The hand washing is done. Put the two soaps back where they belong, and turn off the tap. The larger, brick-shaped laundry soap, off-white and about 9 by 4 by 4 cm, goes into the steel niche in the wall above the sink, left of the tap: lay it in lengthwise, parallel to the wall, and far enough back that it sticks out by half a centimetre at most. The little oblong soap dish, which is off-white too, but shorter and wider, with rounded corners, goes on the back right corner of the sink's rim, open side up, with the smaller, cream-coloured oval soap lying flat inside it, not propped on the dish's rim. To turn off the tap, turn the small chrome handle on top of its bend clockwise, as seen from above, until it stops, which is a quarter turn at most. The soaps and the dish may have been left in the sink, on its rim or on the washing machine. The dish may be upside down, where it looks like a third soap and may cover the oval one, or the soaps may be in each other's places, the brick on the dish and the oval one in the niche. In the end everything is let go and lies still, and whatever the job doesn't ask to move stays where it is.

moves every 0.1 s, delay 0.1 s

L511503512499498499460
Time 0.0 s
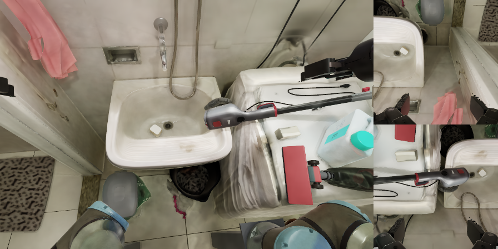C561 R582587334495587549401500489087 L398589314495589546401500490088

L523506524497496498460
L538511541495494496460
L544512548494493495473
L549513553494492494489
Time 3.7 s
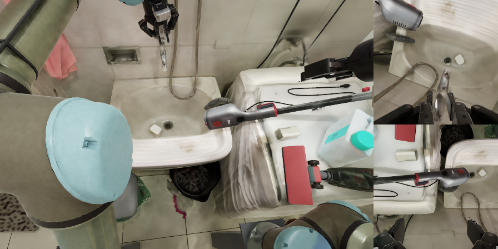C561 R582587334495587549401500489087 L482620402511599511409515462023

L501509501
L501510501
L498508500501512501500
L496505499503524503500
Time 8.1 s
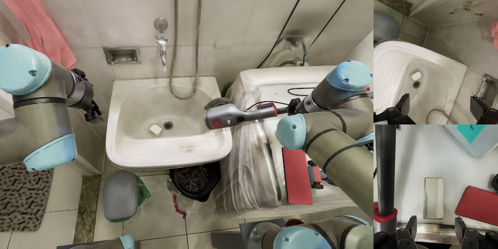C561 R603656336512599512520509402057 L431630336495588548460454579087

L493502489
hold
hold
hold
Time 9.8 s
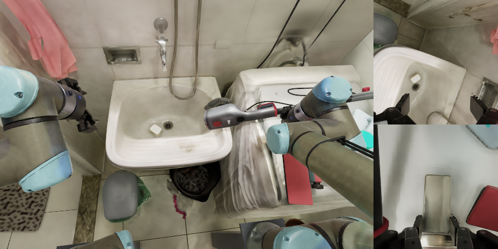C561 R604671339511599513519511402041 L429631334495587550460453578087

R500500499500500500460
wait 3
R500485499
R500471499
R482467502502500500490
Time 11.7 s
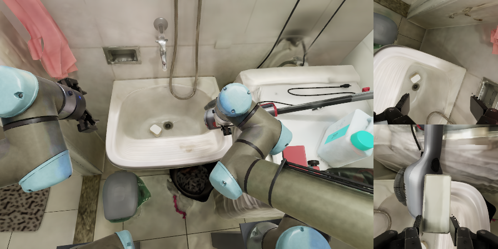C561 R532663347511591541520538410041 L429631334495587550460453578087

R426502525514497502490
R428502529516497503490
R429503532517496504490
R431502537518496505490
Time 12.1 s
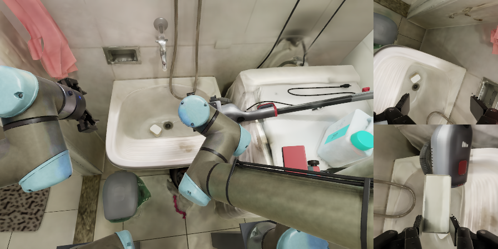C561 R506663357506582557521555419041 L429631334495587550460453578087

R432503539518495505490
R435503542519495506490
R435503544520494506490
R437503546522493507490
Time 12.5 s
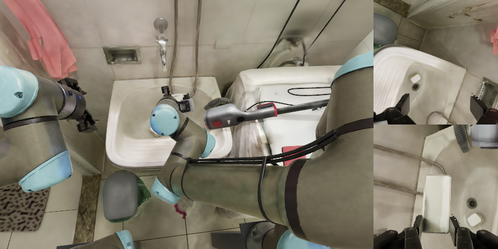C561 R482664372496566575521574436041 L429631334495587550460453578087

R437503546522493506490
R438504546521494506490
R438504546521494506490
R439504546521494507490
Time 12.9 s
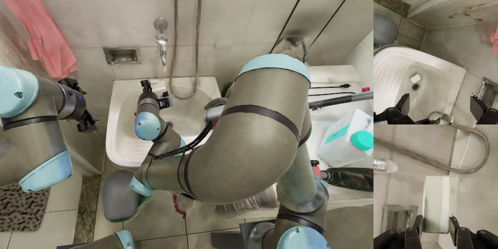C561 R456665390483539590518591464041 L429631334495587550460453578087

R440504546522494507490
R439504546521494507490
R439504546521494506490
R448504540518494505490
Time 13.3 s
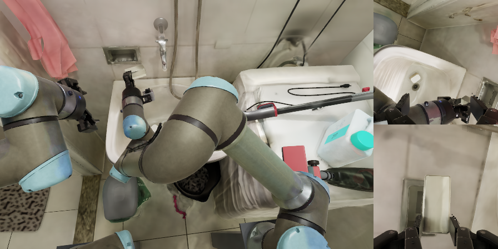C561 R436666404475516595512598487041 L429631334495587550460453578087

R456504534516495504490
R476503519509497502490
R490502508504499501490
R501502500
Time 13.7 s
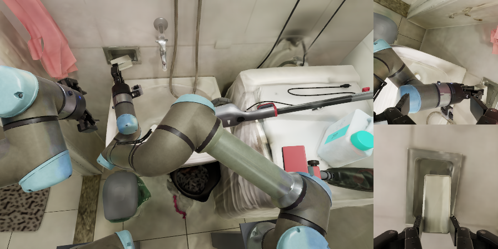C561 R425667413470501595509600501041 L429631334495587550460453578087

hold
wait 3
R500497507
R500495514
R499496521
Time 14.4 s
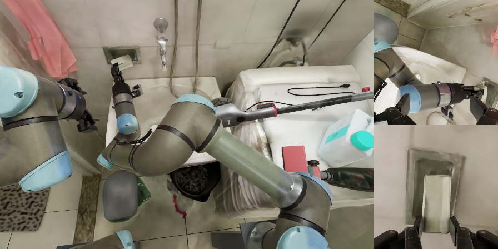C561 R425665415470501595508600502041 L429631334495587550460453578087

R498499523
R498500524
R498501523
R499501516
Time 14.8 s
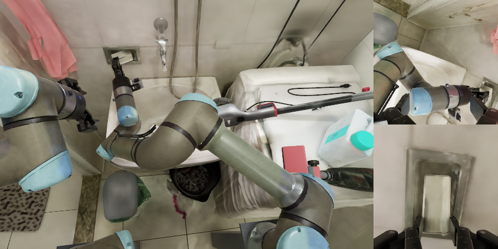C561 R424665423470501595508600502041 L429631334495587550460453578087

R499502510
R499501505
R499501505
R500501503
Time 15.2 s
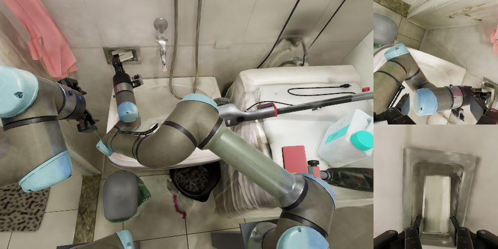C561 R424665426470501595508600502041 L429631334495587550460453578087

R500502502
R500502501500500500514
R500502500500500500512
R500501500500500500512
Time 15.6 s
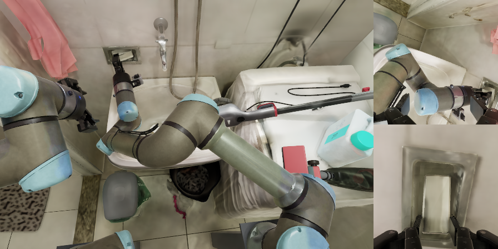C561 R424665426470501595508600502043 L429631334495587550460453578087

R501501500500500500509
R501501496
R501501492
R503501488499506500500
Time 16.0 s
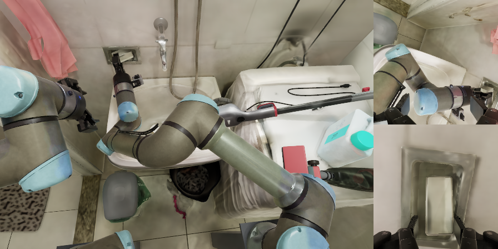C561 R424666425470501595509600501053 L429631334495587550460453578087

R503499486499511500500
R504500490498515500500
R503500494499515500500
R502501498499510500460
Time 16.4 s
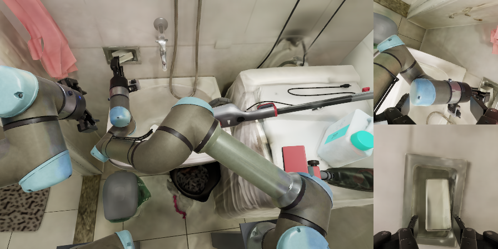C561 R426666422487503599509600498053 L429631334495587550460453578087

R500501498500504499460
R500501499500500499460
R499499500500500500475
R500499500500500501490
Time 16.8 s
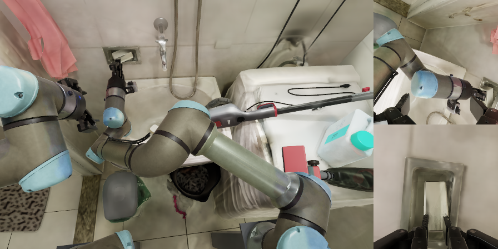C561 R426666421489503599509600498012 L429631334495587550460453578087

hold
hold
hold
hold
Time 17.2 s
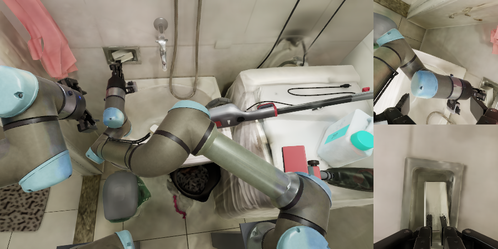C561 R426666422489503599509600498012 L429631334495587550460453578087

R500499505
R499499510
R498499515
R498502515
R499502515
R499502514
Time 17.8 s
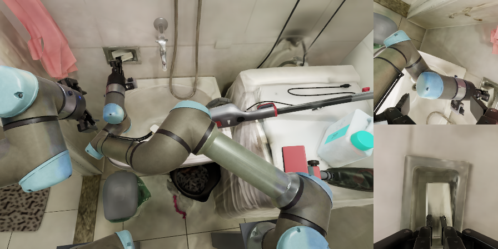C561 R425665427489503599508600498012 L429631334495587550460453578087

R499502512
R499502510
R500502505
R500502502
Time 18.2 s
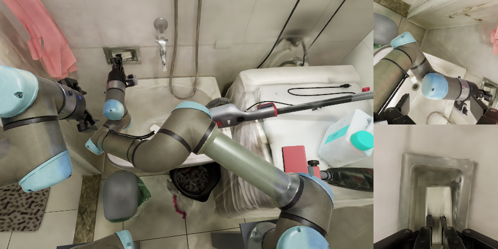C561 R425665430489503599508600498012 L429631334495587550460453578087

R501502489
R502502478
R503501468
R503499468
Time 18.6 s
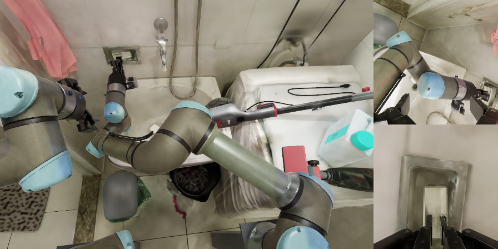C561 R426666424489503599509600498012 L429631334495587550460453578087

R502500479
R500499491
hold
hold
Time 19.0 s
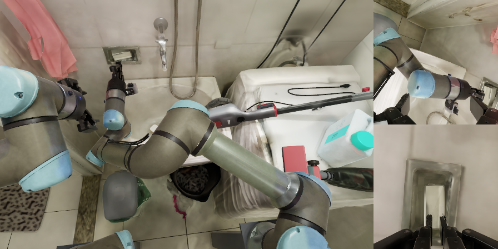C561 R426666419489503599509600498012 L429631334495587550460453578087

R499500501
R499499502
R499500502
R499502503
R499502503
R499502503
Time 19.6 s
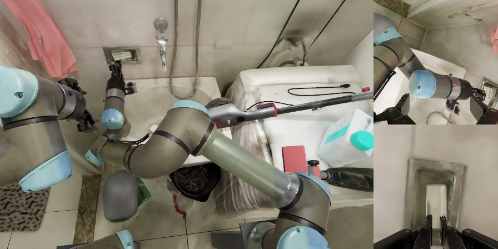C561 R426665420489503599508600498012 L429631334495587550460453578087

R500502503
R499502503
R499502503
R499502503
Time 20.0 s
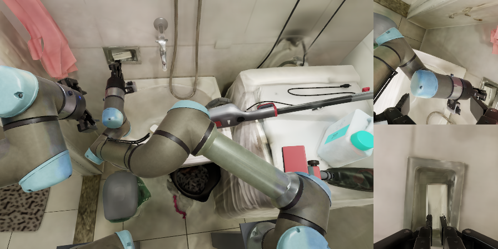C561 R425665421489503599508600498012 L429631334495587550460453578087

R500502502
R500502502
R499502502
R499502503
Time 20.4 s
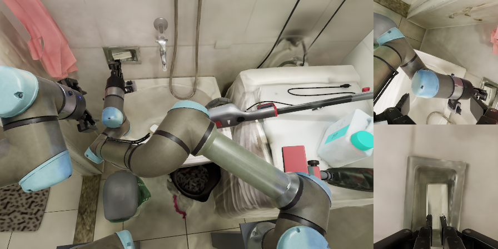C561 R425665422489503599508600498012 L429631334495587550460453578087

R499502503
R500503503
R499502503
R499502503
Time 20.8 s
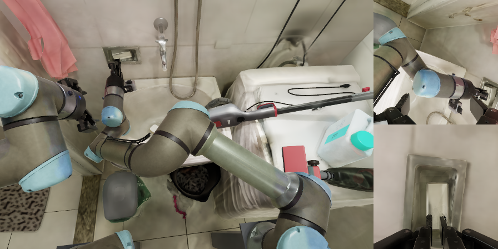C561 R425665422489503599508600498012 L429631334495587550460453578087

R499502503
R500503503
R500502503
R500502502
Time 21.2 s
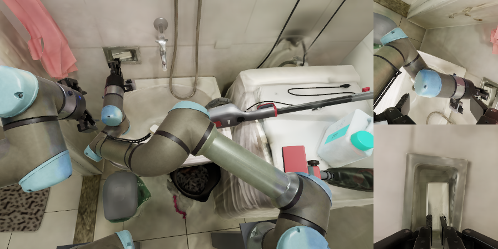C561 R424665423489503599508600498012 L429631334495587550460453578087

R499502503
R499503503
R499502503
R500502503
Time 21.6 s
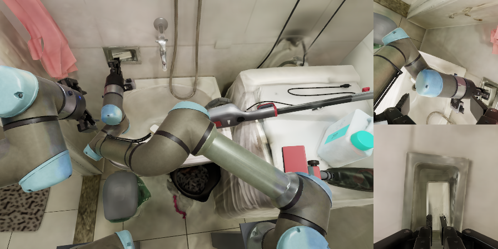C561 R424665424489503599508600498012 L429631334495587550460453578087

R500502503
R500502503
R500503503
R500502503
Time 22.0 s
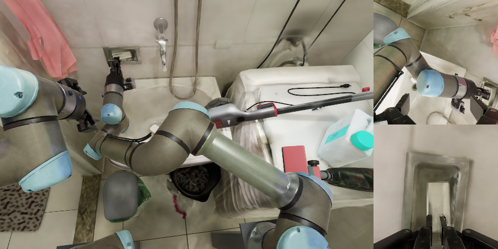C561 R424665425489503599508600498012 L429631334495587550460453578087

R500503503
R500502502
R500502503
R500502503
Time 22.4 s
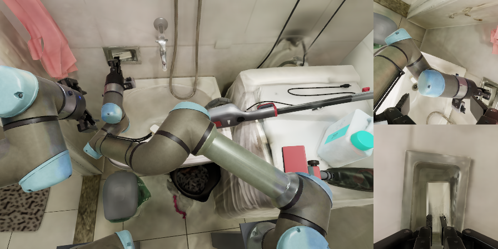C561 R424665426489503599508600498012 L429631334495587550460453578087

R500502503
R500503503
R500502503
R500502503
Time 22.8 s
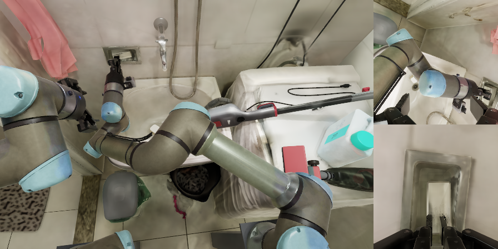C561 R423665427489503599508600498012 L429631334495587550460453578087

R500502503
R500503503
R500503503
R500502503
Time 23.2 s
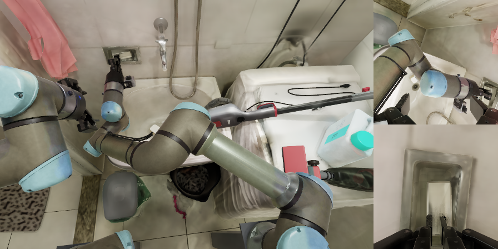C561 R423665428489503599508600498012 L429631334495587550460453578087

R500502503
R500502503
R500503503
R500502503
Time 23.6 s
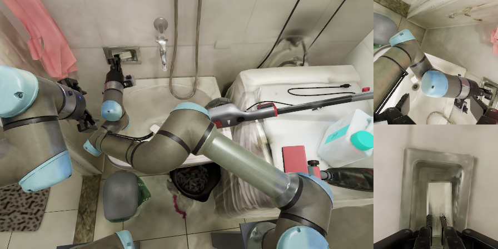C561 R423665429489503599508600498012 L429631334495587550460453578087

R500502503
R501502503
R501503502
R500503502
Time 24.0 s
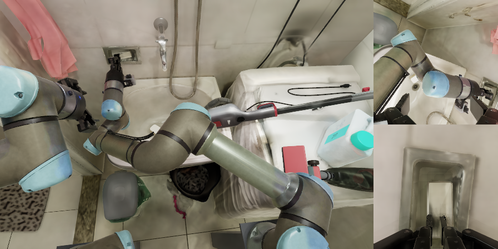C561 R423665430489503599508600498012 L429631334495587550460453578087

R500502503
R500502503
R501502502
R500503501
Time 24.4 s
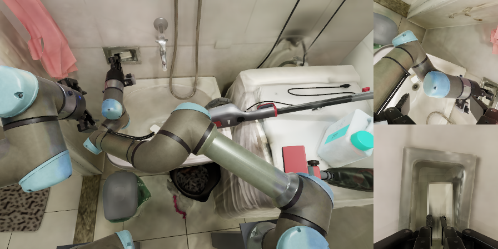C561 R423665430489503599508600498012 L429631334495587550460453578087

R500503500
R500502500
R500502500
hold
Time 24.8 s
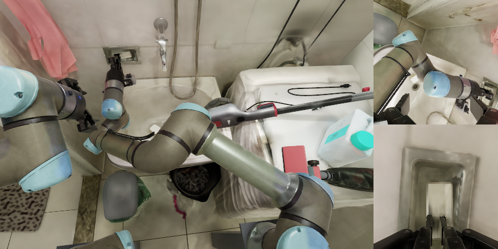C561 R423665430489503599508600498012 L429631334495587550460453578087

hold
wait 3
R500500501
R500500502
R500500503
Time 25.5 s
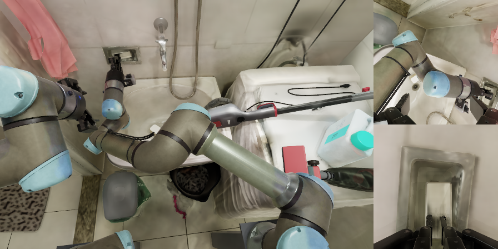C561 R423665431489503599509600498012 L429631334495587550460453578087

R500500503
R500500502
hold
hold
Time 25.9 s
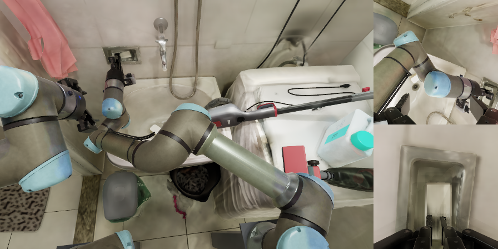C561 R423665431489503599509600498012 L429631334495587550460453578087

hold
R502501485
R504501470
R511495459495496499540
R516487460489492499540
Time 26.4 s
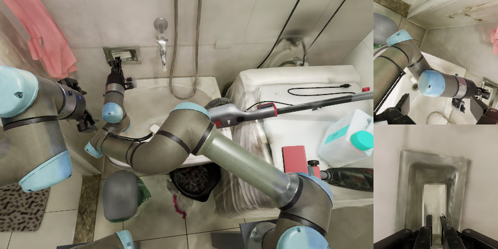C561 R426666422487507599510599495019 L429631334495587550460453578087

R529478463479484497540
R535473464474479497540
R543469465470476496540
R542469465470476497538
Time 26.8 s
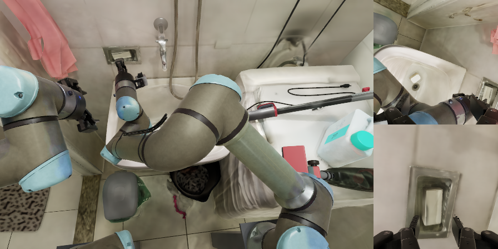C561 R436659410467534588518594471062 L429631334495587550460453578087

R543469465469476496526 L504516507500493500487
R543470465469476496514 L509531514501487499487
R545471464469476496500 L515553522500478497488
R546473464470476497500 L517561526501475496500
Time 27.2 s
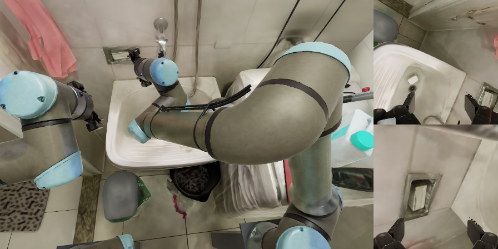C561 R452649398448565555536575445088 L431639338489586549449452572074

R550478464469476499500 L519569529500472495500
R552482464469476500500 L519569529501472496500
R557488465469476502500 L519568529500472496500
R559492465470476503500 L519567529501472496500
